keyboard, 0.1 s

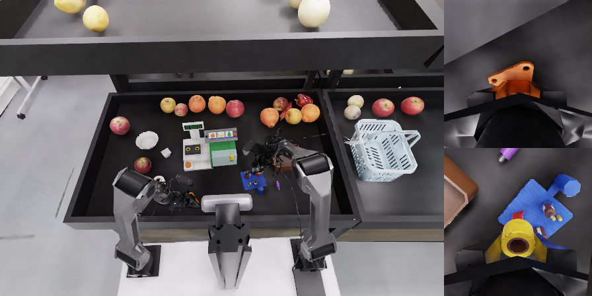R 145 1003 543, -13 99 9, -63 -2 -77, 43. L -167 1056 416, 21 91 36, -89 2 45, 34. Camera 1084, -2 84 54, 100 2 0

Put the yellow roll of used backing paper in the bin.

R> f1 x43 L> x34
